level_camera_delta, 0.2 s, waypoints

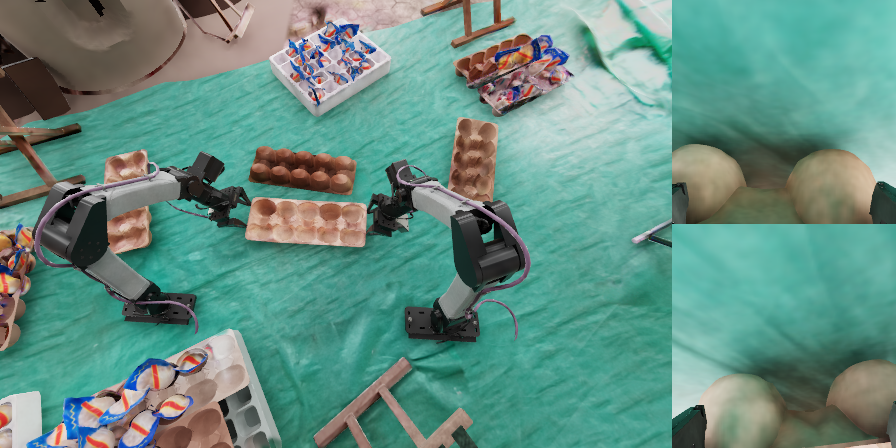R 88 838 340, -53 85 -3, -6 -7 -100, 70. L -298 840 369, 53 85 -6, 8 1 100, 70. Camera 888, -2 93 37, 100 2 0

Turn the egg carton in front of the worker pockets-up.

R470493516510495509501 L531491509504503489501
